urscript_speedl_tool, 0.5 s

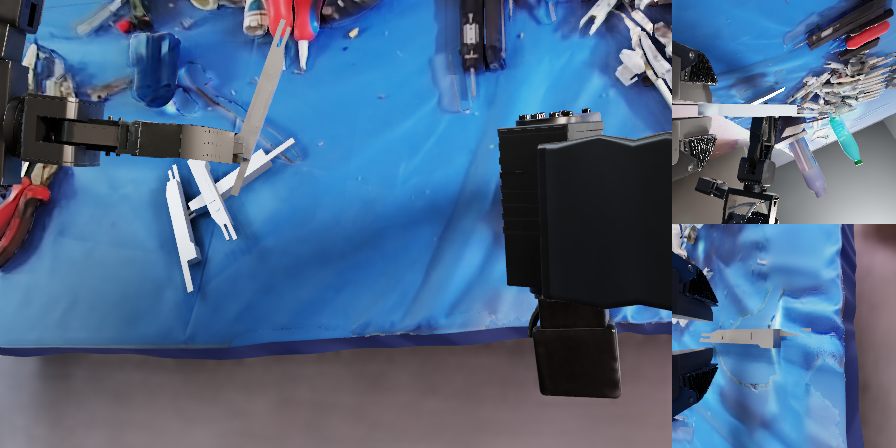R -34 664 343, 6 86 50, -99 0 12, 25. L -310 556 366, 92 38 -10, 29 -83 -48, 13. Camera 708, -33 84 43, 93 36 0

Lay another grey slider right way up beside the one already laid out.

speedl(in_tool([-0.046, 0.099, -0.032, -0.14, -0.02, 0.17]), a=5) # right
rq_move(177) # right
speedl(in_tool([0.001, 0.001, -0.001, 0.00, 0.00, 0.00]), a=5) # left
rq_move(255) # left
